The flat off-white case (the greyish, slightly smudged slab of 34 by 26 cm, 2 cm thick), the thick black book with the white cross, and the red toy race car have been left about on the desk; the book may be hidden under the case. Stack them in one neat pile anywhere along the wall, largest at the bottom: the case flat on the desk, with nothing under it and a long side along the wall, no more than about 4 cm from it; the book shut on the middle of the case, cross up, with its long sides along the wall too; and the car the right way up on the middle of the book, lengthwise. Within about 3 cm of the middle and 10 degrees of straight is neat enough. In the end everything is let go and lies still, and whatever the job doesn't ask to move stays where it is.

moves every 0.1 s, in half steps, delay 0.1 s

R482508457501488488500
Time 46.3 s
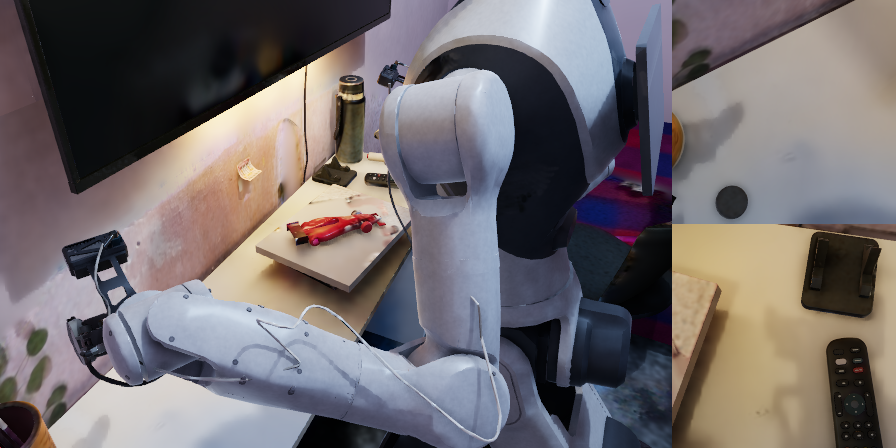C535 R524642557421558522526499597121e622632487 L426636383449558564579502562121e532624344

R463516416504476476500
R448514394504470471500
R448512392504470471500
R448510392505470473500e482498579
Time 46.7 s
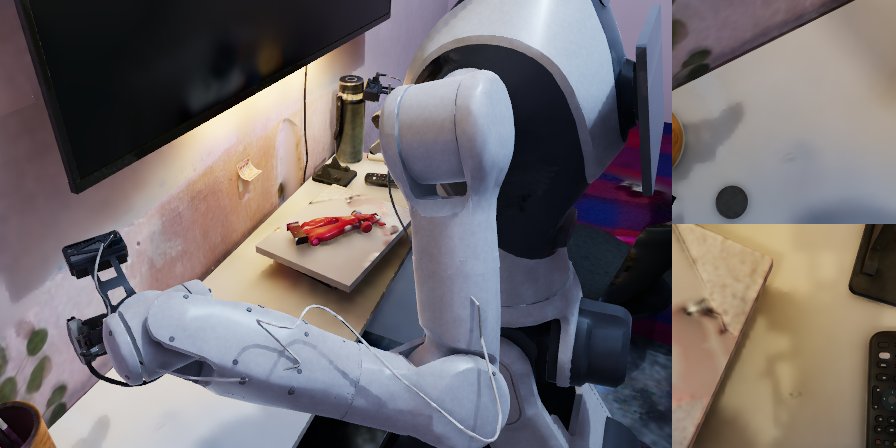C535 R518647541431571512511494599121e621632492 L426636383449558564579502562121e532624344

R448510394506470475500e471496593
R452514397507468472500
R449514396505468473500
R447512395505468473500e412422704
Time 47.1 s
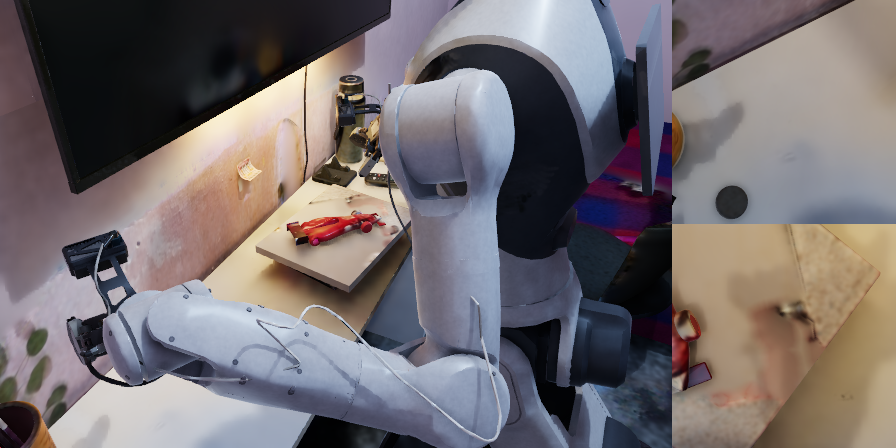C535 R508650519445583501490492599121e611631510 L426636383449558564579502562121e532624344

R459518407512466468500e377390705
R460520419516468468500e340386649
R452518416514470469500e319394591
R457510432511474477500e344418544
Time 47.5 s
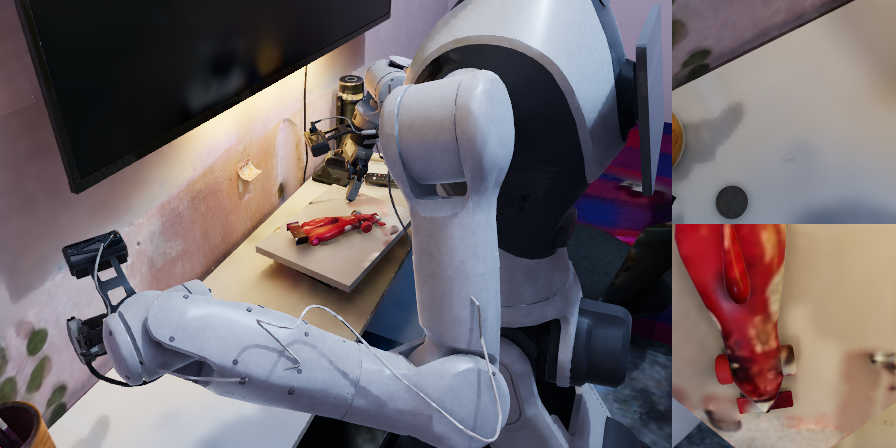C535 R500654497464593492468495595121e589616540 L426636383449558564579502562121e532624344

R461504450510480484500
R477500473506490493500
R491498491
hold
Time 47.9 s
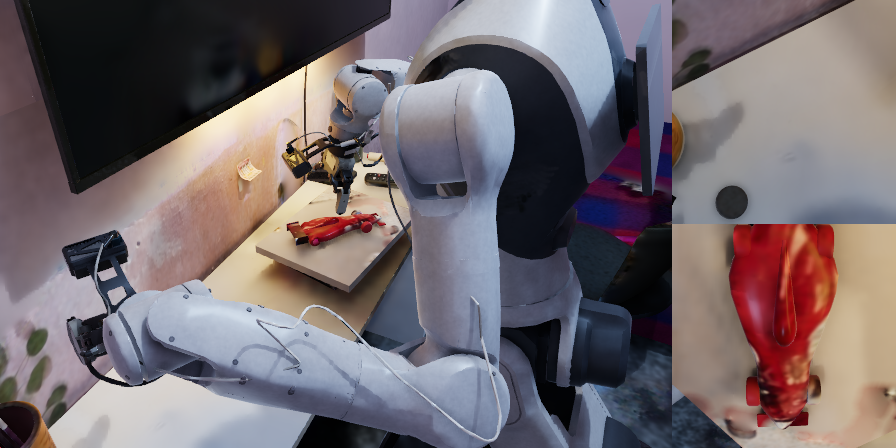C535 R494655488474596493457495590121e568606544 L426636383449558564579502562121e532624344

hold
hold
R502532499499500498493
R502558499499502498493
R507556501501502497495
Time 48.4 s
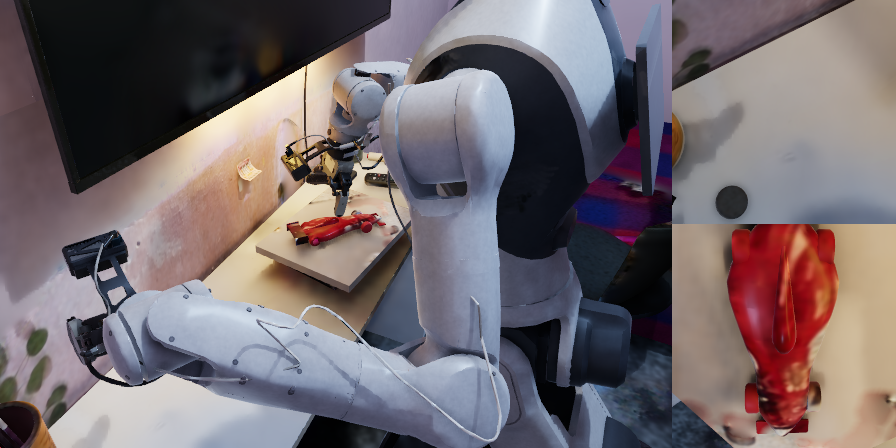C535 R494658488474596493457495590117e569606544 L426636383449558564579502562121e532624344

R506544499e500486509
R502540499e495480513
R502534508
R503528505
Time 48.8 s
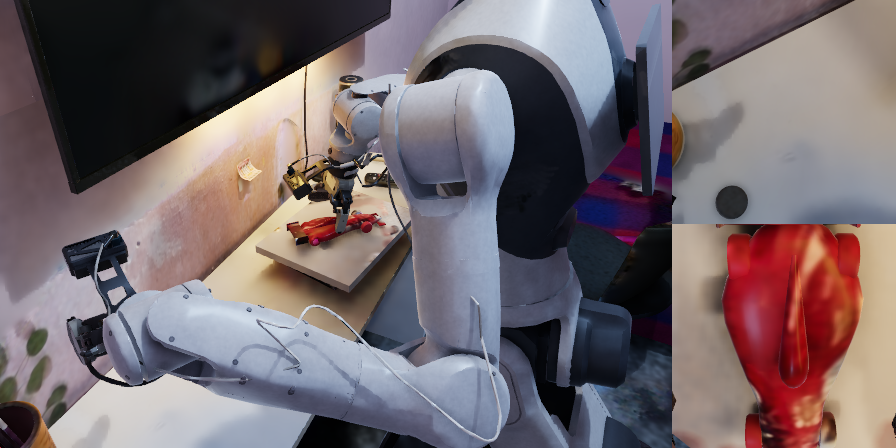C535 R494667488475596493458495590114e569606544 L426636383449558564579502562121e532624344

R501516502
R503514501e494484507
R500516500e491482509
R501514506
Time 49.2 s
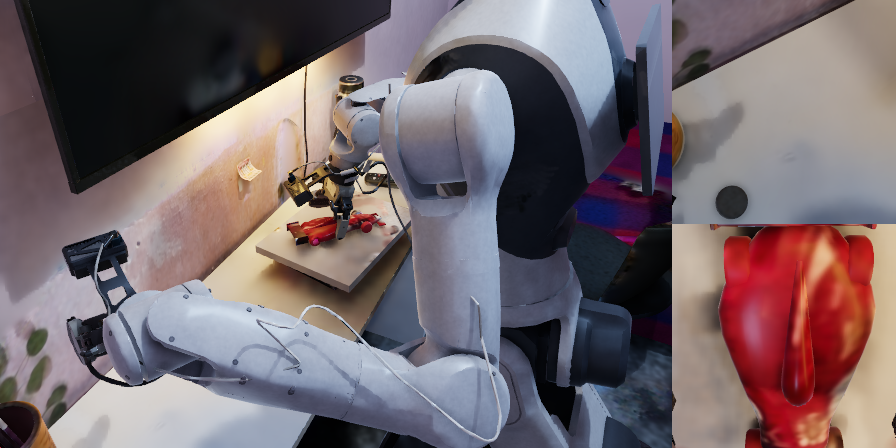C535 R495671488475597493458495590114e569605544 L426636383449558564579502562121e532624344

R500512504
R499512503
R500514500
R502512499e494488505
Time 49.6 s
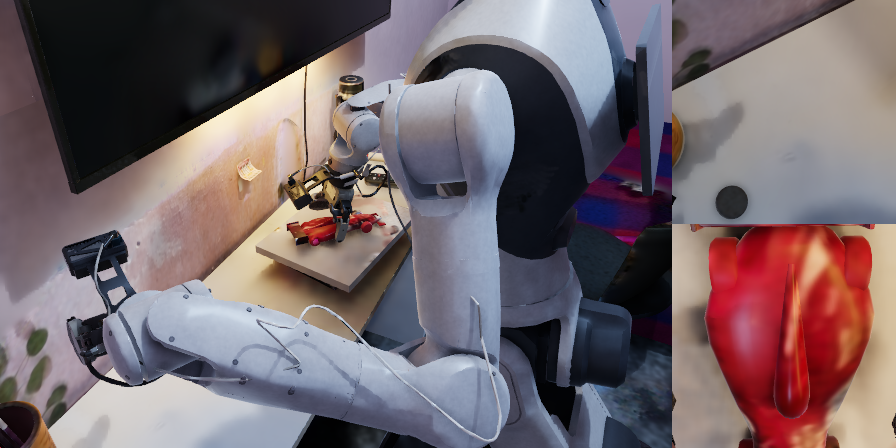C535 R495673489475597494458495591114e568604545 L426636383449558564579502562121e532624344

R501508497500500500460e494488505
R497502504501500502460
R498500501500500500460
R501500502500500500460
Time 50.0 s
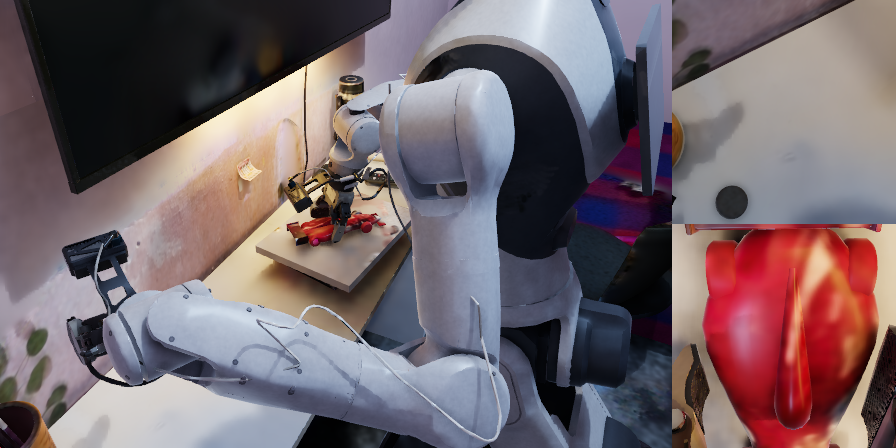C535 R494675488474596494458495591080e567603545 L426636383449558564579502562121e532624344

R503502501500500500460
R502502499500500500460
R502500499500500500460
hold
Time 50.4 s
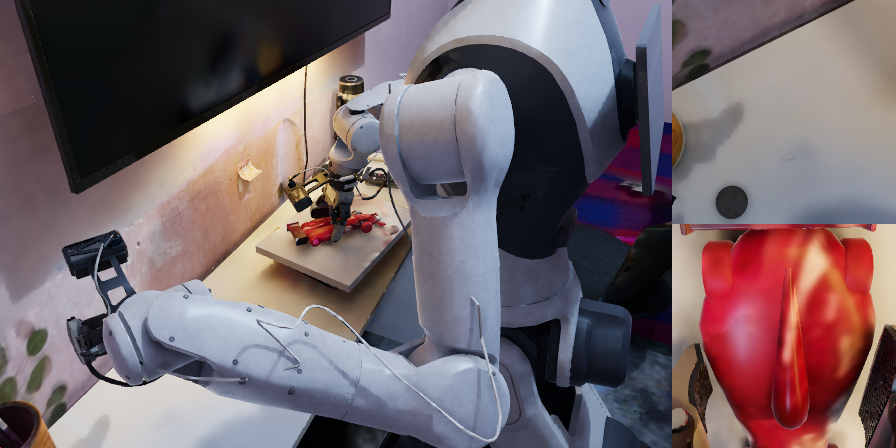C535 R495674488474596494458495591079e567603545 L426636383449558564579502562121e532624344

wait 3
R498484486
R495466471500496500490
R487464444499486503490
R485472430499484503490
R489484448499488503490e457486487
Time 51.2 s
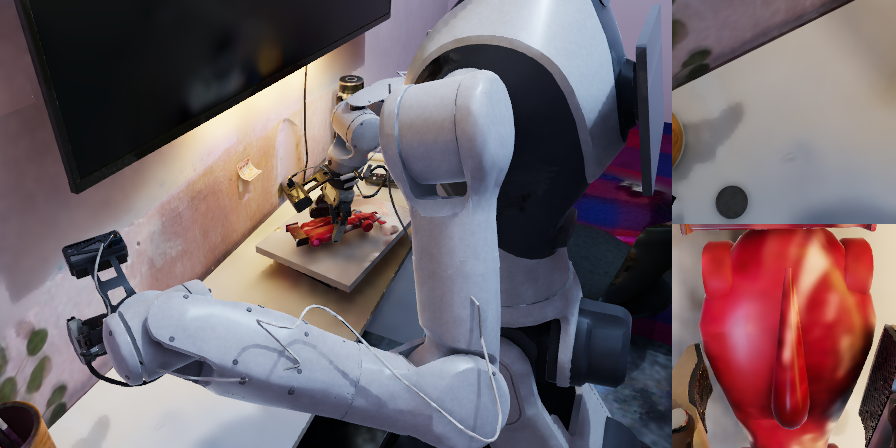C535 R494670481475597493454495589079e563602544 L426636383449558564579502562121e532624344

R491492447499486503490e456484485
R487496440501484502490
R487498424500482500490
R489498424500480500490
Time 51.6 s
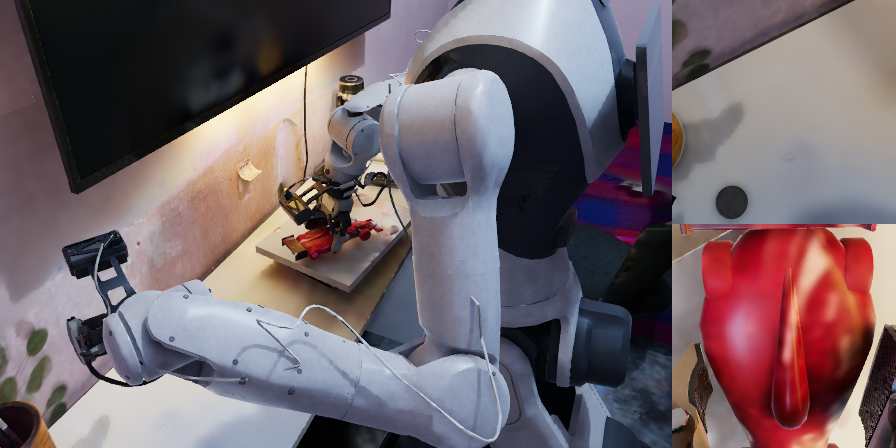C535 R493669469476597490445495583079e554602539 L426636383449558564579502562121e532624344

R489498424501480502490
R490498425501480502490e446488459
R489498424498480501490e445482457
R485496425501480502490
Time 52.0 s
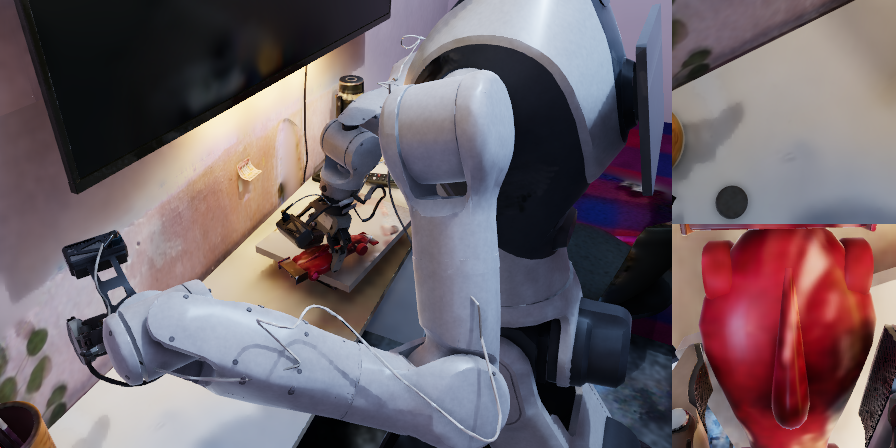C535 R492670454478597486434496575079e545602531 L426636383449558564579502562121e532624344

R487496424501480502490
R491498423500480500490
R491498425500482500490
R492498422498482501490
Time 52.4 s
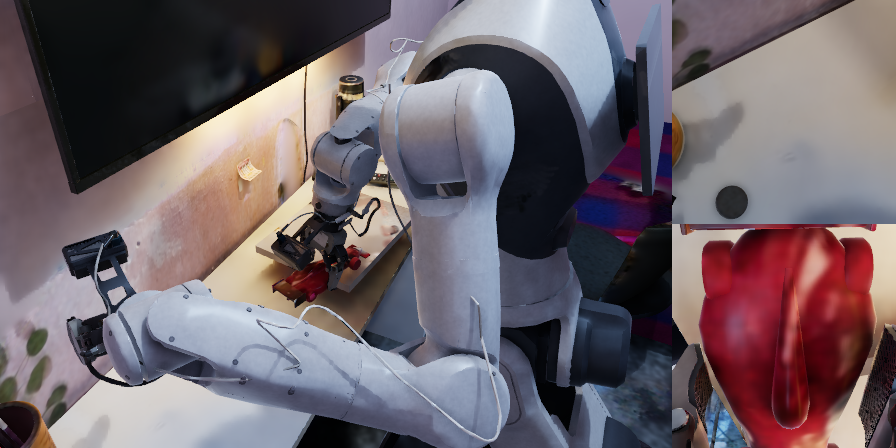C535 R490670440480597484425495566079e536601520 L426636383449558564579502562121e532624344

R494500421498480501490e462484443
R494500421500480500490e462482438
R488496426501480502490
R489504424499482503490
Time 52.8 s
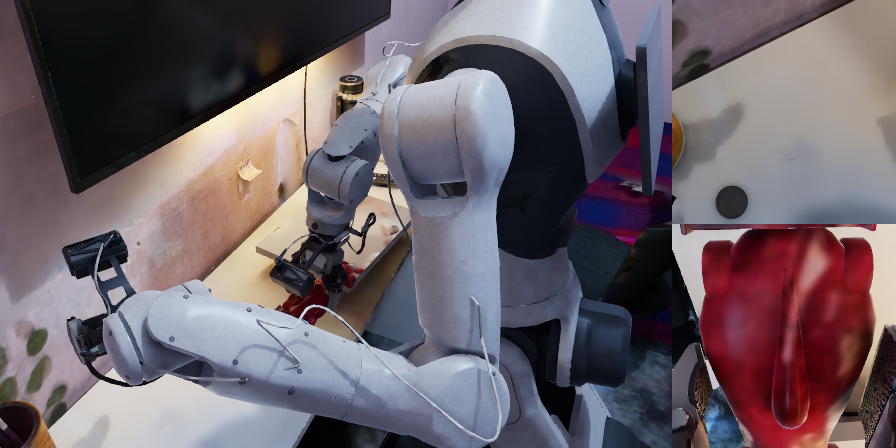C535 R489671425482597481416495555079e530599509 L426636383449558564579502562121e532624344

R491514425498484501490
R496512440500486500490
R495528452500490500490
R495544456500492500490
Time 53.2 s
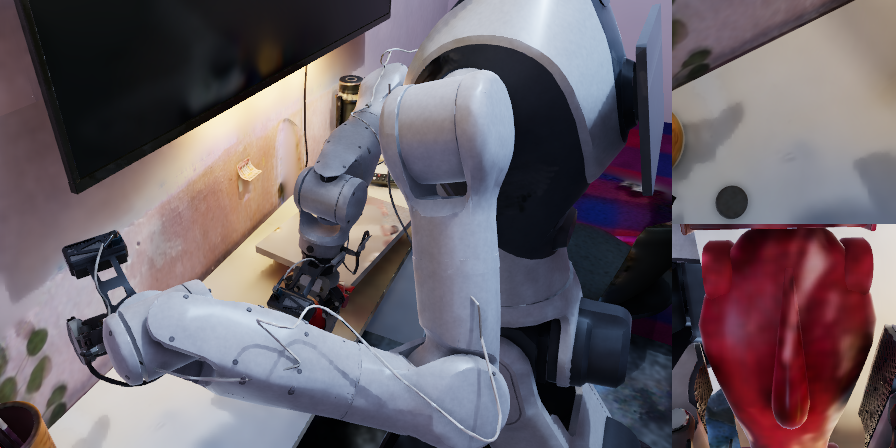C535 R488674412484596479411495546079e527600497 L426636383449558564579502562121e532624344

R497534470
R498530481
R497534488
R500536491e517528483
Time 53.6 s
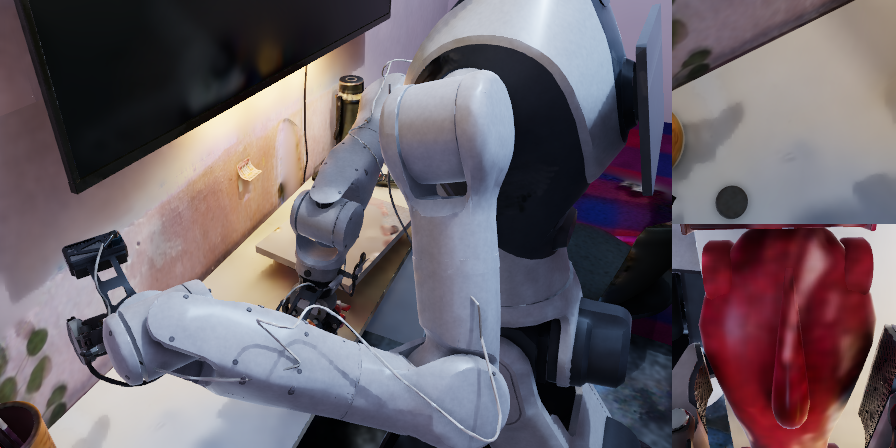C535 R487681407485597479410495543079e528603491 L426636383449558564579502562121e532624344

R498528492e517528485
R500512491
R496506491
R494508492
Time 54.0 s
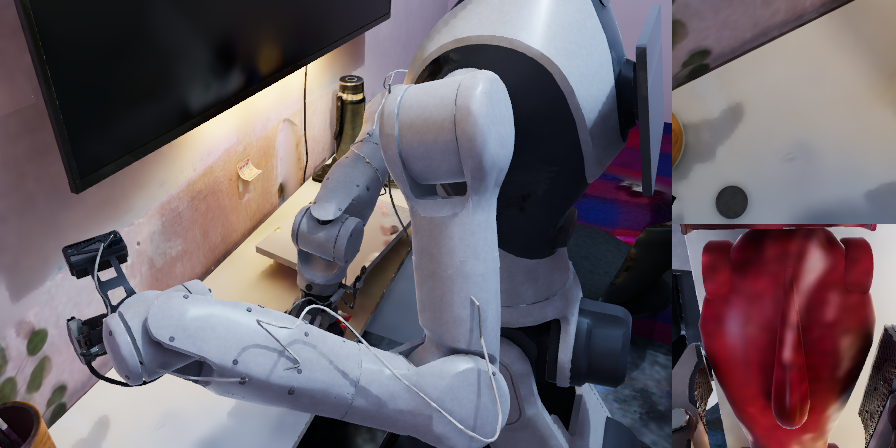C535 R488687407485597480410495543079e530607488 L426636383449558564579502562121e532624344

R497510493
R498510496
R498508496e511516495
R498510496e513518494
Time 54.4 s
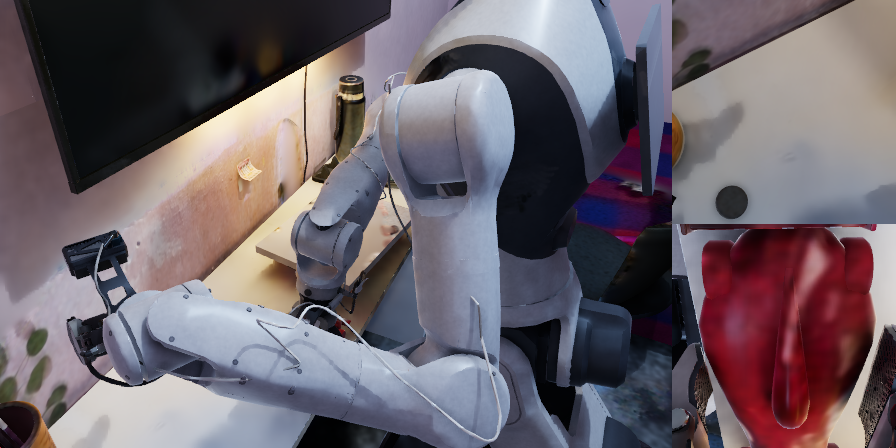C535 R487689406485597479410495543079e531608487 L426636383449558564579502562121e532624344

R499508494
R496504497
R494498496
R496496495
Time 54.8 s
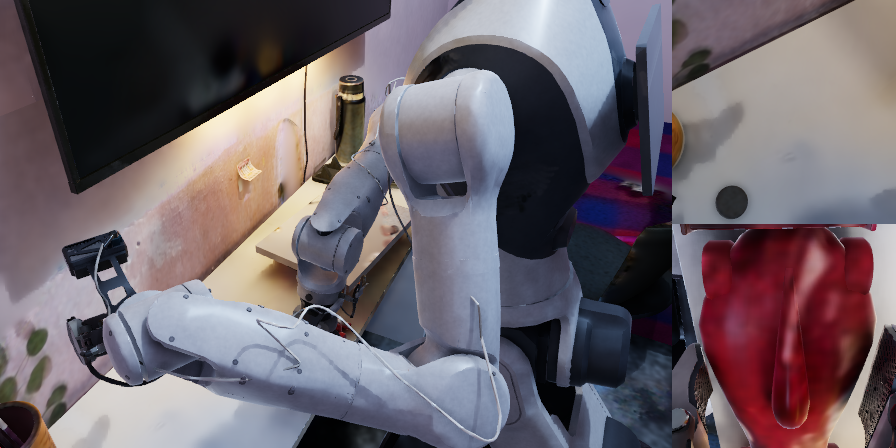C535 R488692406485597479410495543079e533610486 L426636383449558564579502562121e532624344

R496496495
R496496495
R496496495
R496496497
R496496497
hold
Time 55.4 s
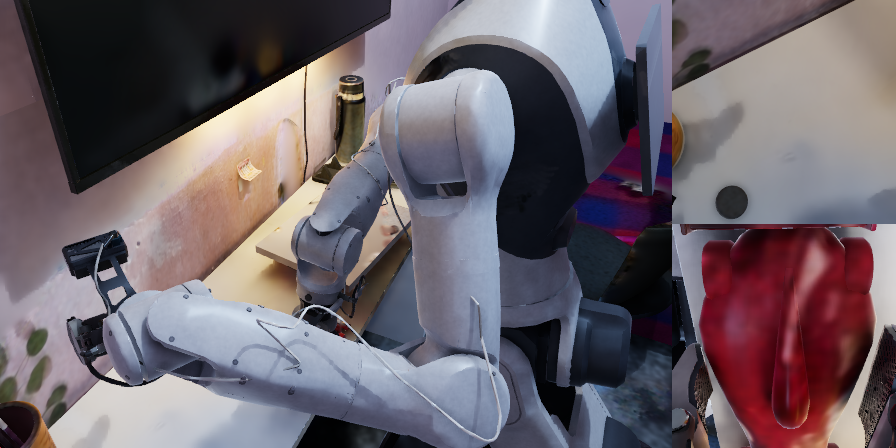C535 R487691406485597479410495543079e533610486 L426636383449558564579502562121e532624344

hold
hold
hold
R500500500500500500534
R500500500500500500534
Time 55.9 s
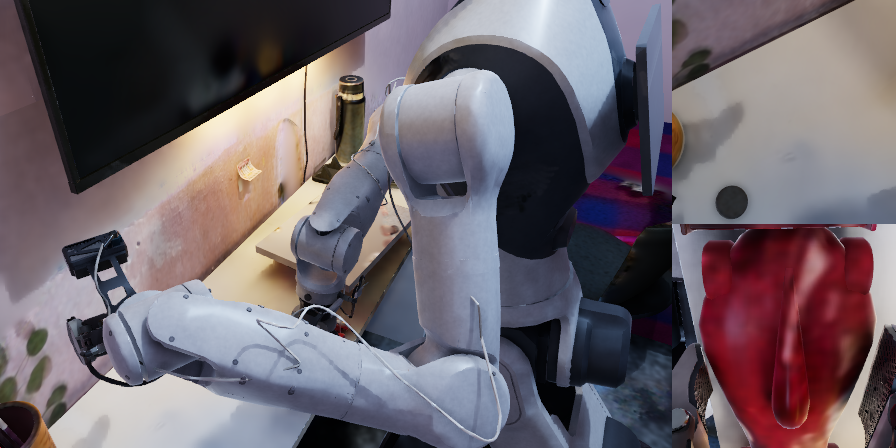C535 R487691406485597479410495543081e533610486 L426636383449558564579502562121e532624344

R500500500500500500529
R500500500500500500509
hold
hold
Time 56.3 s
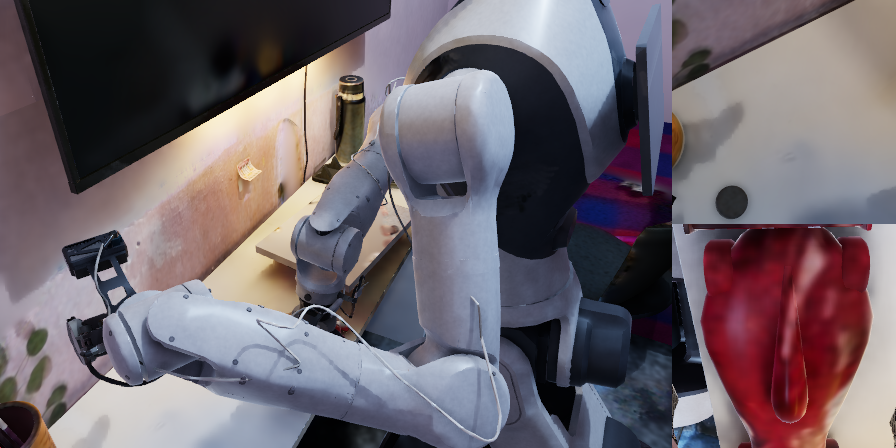C535 R487691406485597479410495543112e532610486 L426636383449558564579502562121e532624344

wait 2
R501492502
R501484502
R501460502 Le505482473
R501438502 Le506478466
R501416506498502501500 L510508507498502496500
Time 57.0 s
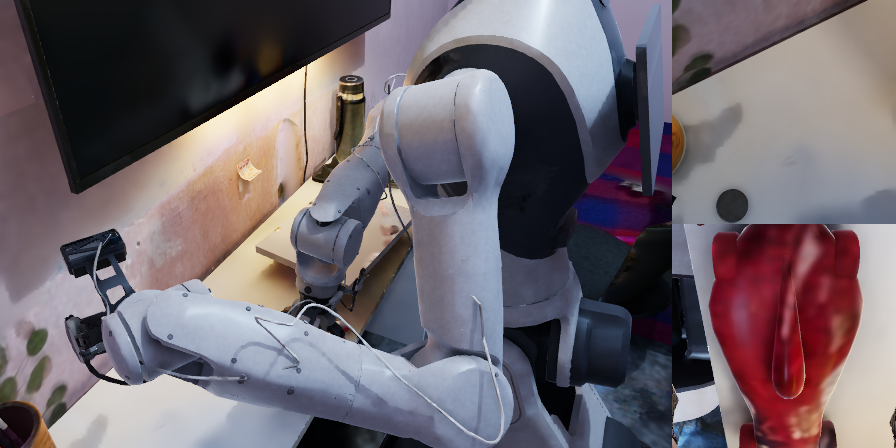C535 R487685406485597479410495543112e531608488 L425636383448557564578502562121e533623342

R501404513498504501500e490482536 L513506518500500496500
R508420540493514499473e500492562 L524510537498500490465
R515440561490524498473 L535516552498500486465e514482478
R525470601489534494483 L549520572499500483476e515484480
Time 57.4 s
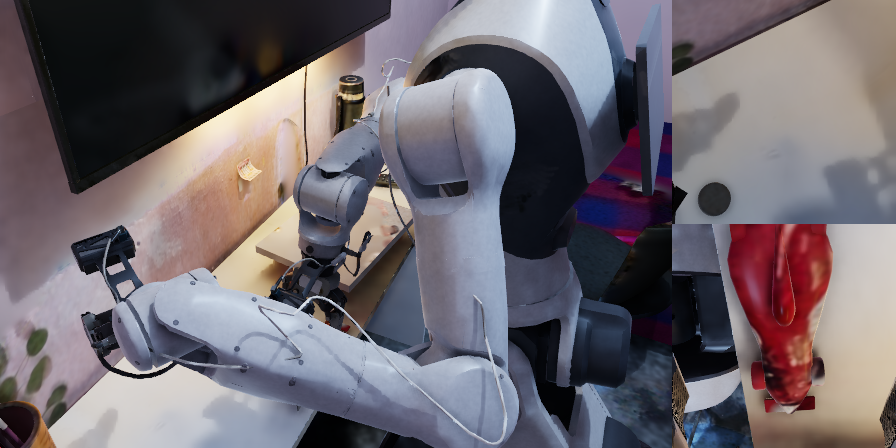C535 R488668410484596477413497550095e531606497 L429638387451561562578498563101e534622341

R533486617484540494500 L560526582496500478493
R537500633483544492500e574510635 L565528591496502478500
R541500631482544491500e589504629 L564526594498502477500
R538500634485546492500 L562524595498500477500
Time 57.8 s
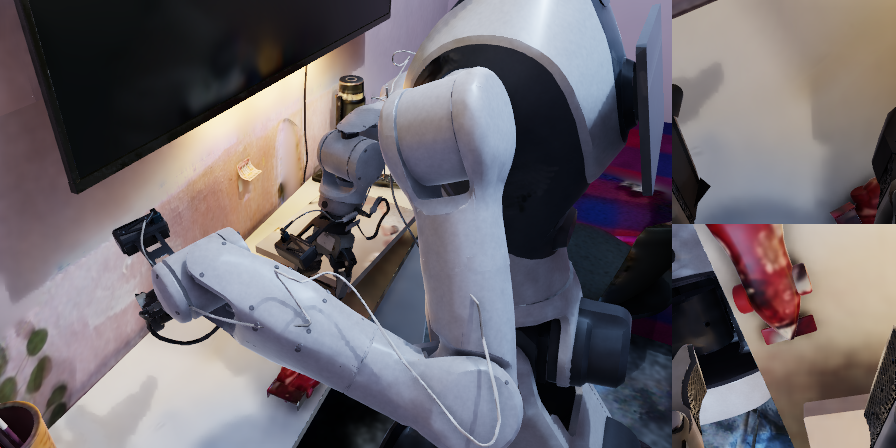C535 R495665432480593471431508572085e542608521 L441643403462570560576487563086e535621340

R538500634483546492500 L561524593499500478500e475490485
R542502633483546492500 L562524595499502478500e466486478
R541502635485548492500 L564528589496502478500
R542502633484546490500 L564526589496502478500
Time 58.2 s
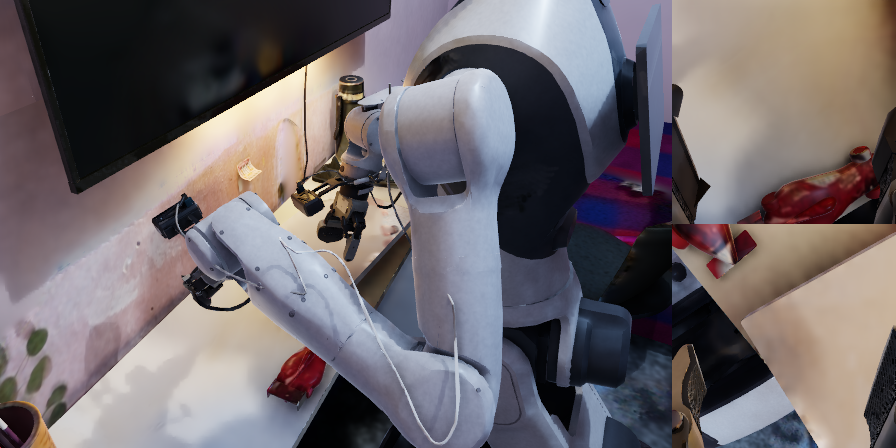C535 R501664458474590466458520588085e566608541 L453649422475577558572475565086e530622341

R543502635483546492500 L563526592497500479500e450504510
R543502635483548492500e646464534 L561526593499500478500e442500512
R545502635484548490500e635454521 L560530587496502478500
R545502634484546490500 L559532585494500478500
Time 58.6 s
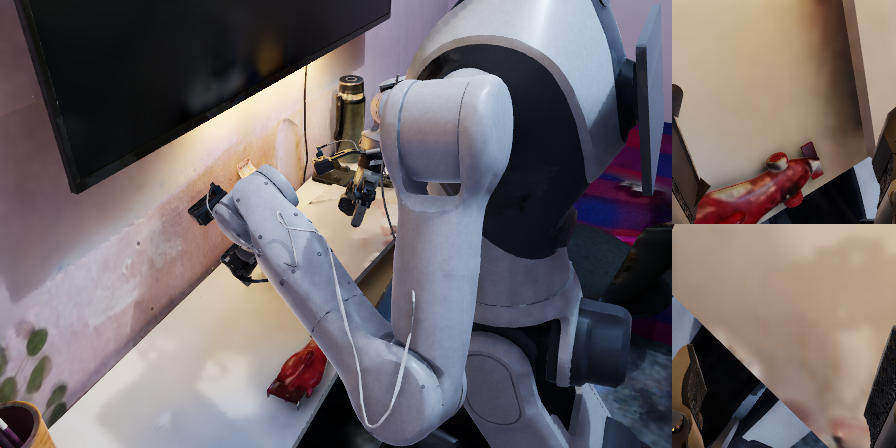C535 R508663484466587464489535593085e594601550 L467653441489582556567464565086e521624346

R545502634487546491500 L559530589497498479500e452512544
R544504636487546491500 L561530588496498478500e451508543
R544504638487546491500 L559532583494500478500
R538506615491538491500 L545528567497498484500
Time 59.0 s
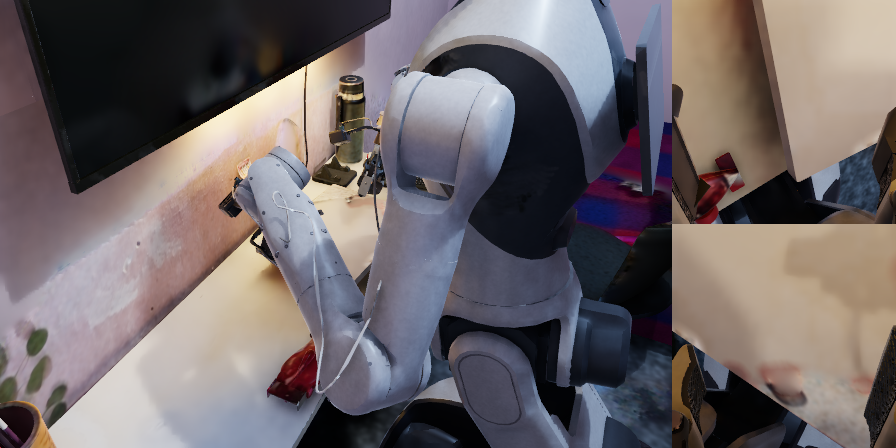C535 R515662509459584464521547586085e613587552 L480658459504584554559455566086e512627357

R532506587494528492500 L532524549497496488500e472500526
R518504543496514495500 L514518520497496495500e474492501
R508504518 L497514499
L492514493
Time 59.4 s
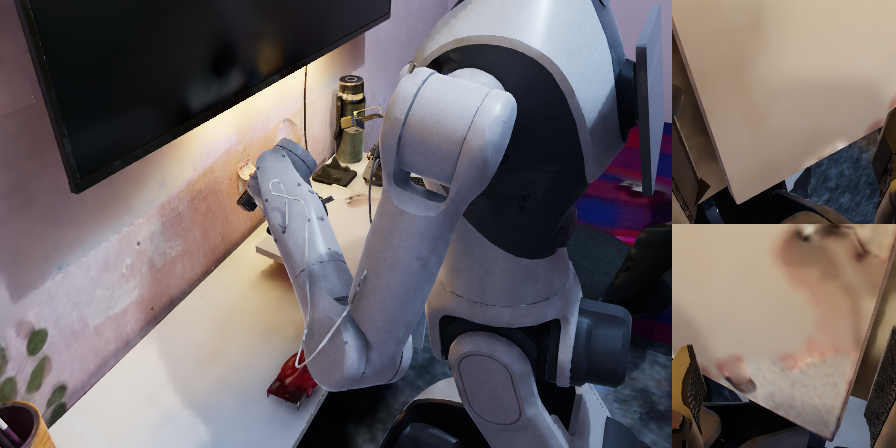C535 R520662523457584468536549579085e619578552 L486660468511584553556450566086e508629364

L495512494
L495512494
L497510493
L498506496
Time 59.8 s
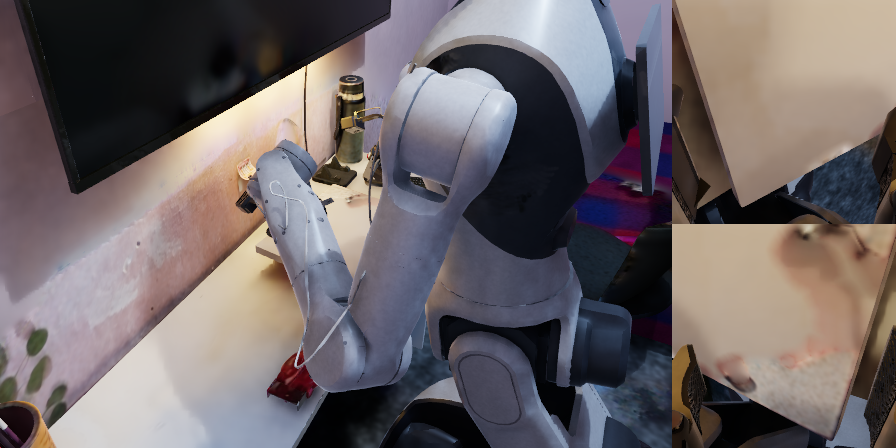C535 R520662523457584468536549579085e619578552 L485661468510584553556451567086e508628363

L499504498
hold
hold
hold
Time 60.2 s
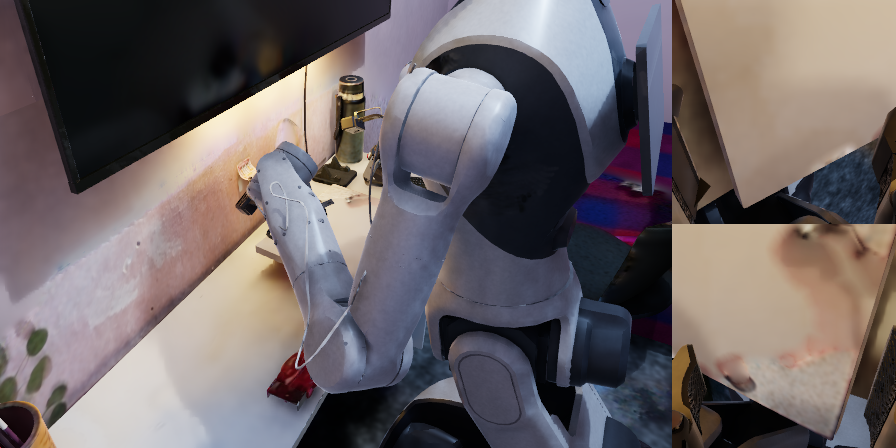C535 R520662523457584468536549579085e619579552 L485662467510584553555451568086e508628363

hold
R501526502 L501530502
R500550500502498499500 L504556505
R503546492 L511548506
R500536485 L511534508e492496497
R497536488 L507530510e488496497
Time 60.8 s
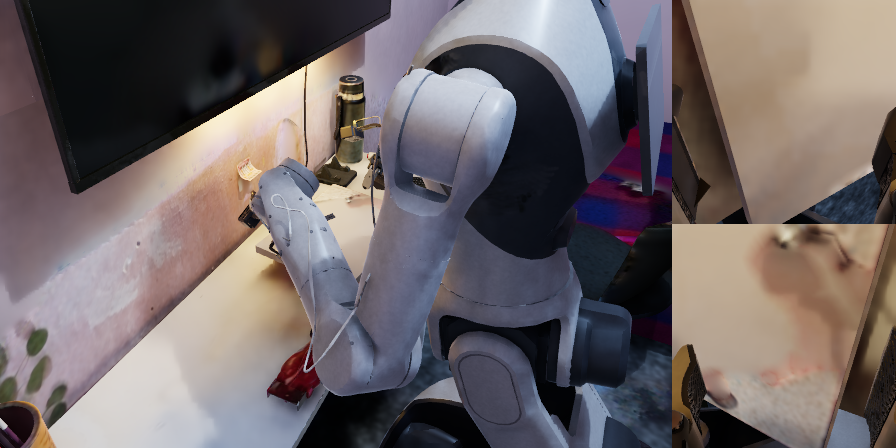C535 R519669523457584468536548580085e617582552 L486670468509584553555451568086e510629363

R499534487 L503526507
R499526487 L504518509
R495516480 L508506516
R491508476 L513500523
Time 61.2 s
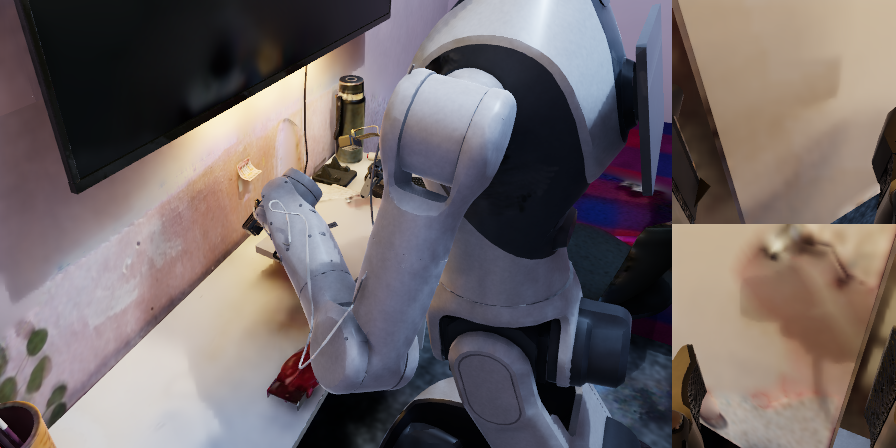C535 R518674522457584468536548580085e616586552 L487676470510585552555452568086e510629363

R490504474 L514496525
R490502474 L510496522
R491498476 L511494519
R493496475 L512490516e487498506
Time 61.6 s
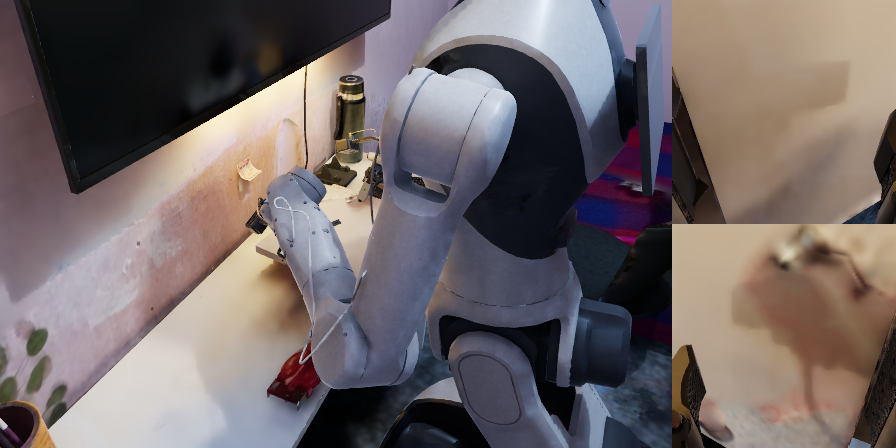C535 R517675520458585470538547580086e614588552 L488676472508585551555453569088e510629365

R493492475497496504500 L511488515504502498507e486496502
R493490475495496504500 L511484515
R493478475495496503500 L511472515
R494464474495496503500 L511460515
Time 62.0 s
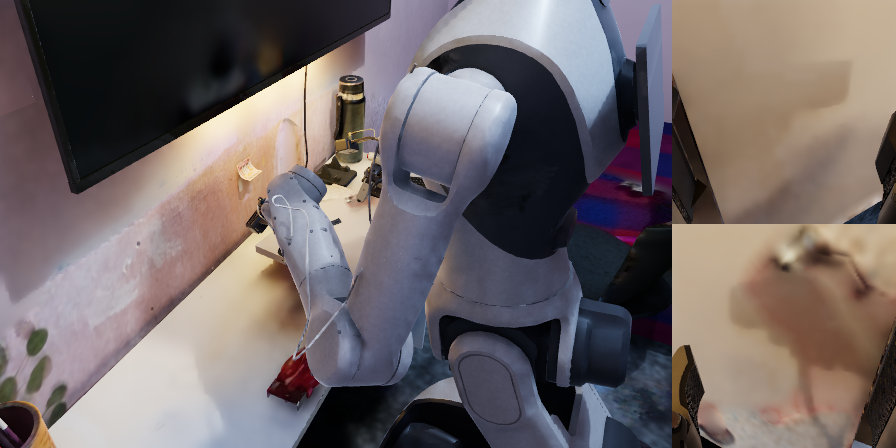C535 R517675520458586471538546580087e614588552 L488676472508586551554453570089e508629365

R493470475495496504500 L509466515504504500500
R493482475495496504500 L509478515504504500500
R494488472495496503500 L511486515504504500500
R494488472495496503500 L512486516506504499500
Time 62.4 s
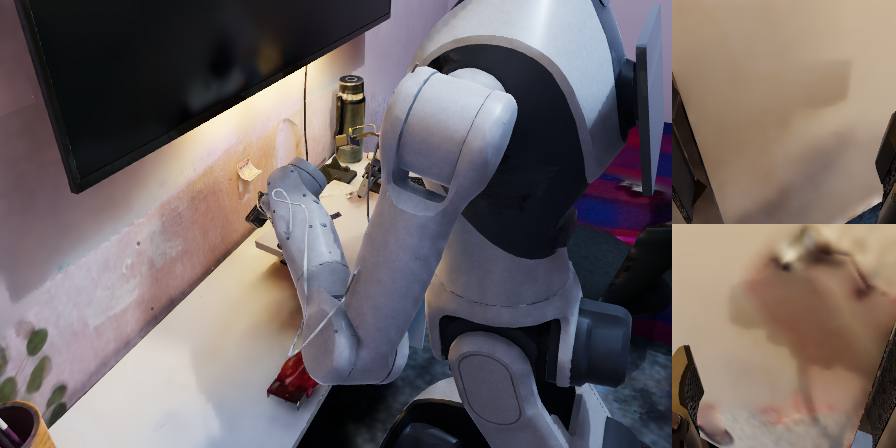C535 R517672520458586471538546580088e615587552 L488673472508586551554454570089e507628365

R492488473495496503500 L511486515506504499500
R492488473495494503500 L513486514
R491488471493494503500 L513486514
R491490471494496505500 L511486515
